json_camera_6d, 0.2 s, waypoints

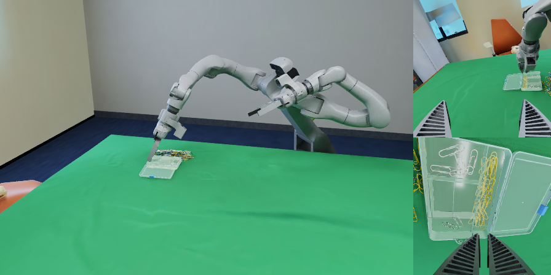R -262 96 1801, -44 88 15, -1 17 -99, 13. L 203 -100 1634, -88 44 -17, -20 -3 98, 119. Camera 754, 0 -94 -34
{"right": {"position": [-0.262, 0.096, 1.801], "rotation": [0.898, 0.435, 0.068, -0.007, 0.169, -0.986], "gripper": 0.013}, "left": {"position": [0.203, -0.100, 1.634], "rotation": [-0.430, -0.896, -0.113, -0.200, -0.028, 0.979], "gripper": 0.119}}

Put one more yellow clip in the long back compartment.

{"right": {"position": [-0.260, 0.084, 1.802], "rotation": [0.894, 0.406, 0.190, 0.128, 0.175, -0.976], "gripper": 0.014}, "left": {"position": [0.203, -0.100, 1.634], "rotation": [-0.430, -0.896, -0.113, -0.200, -0.028, 0.979], "gripper": 0.119}}
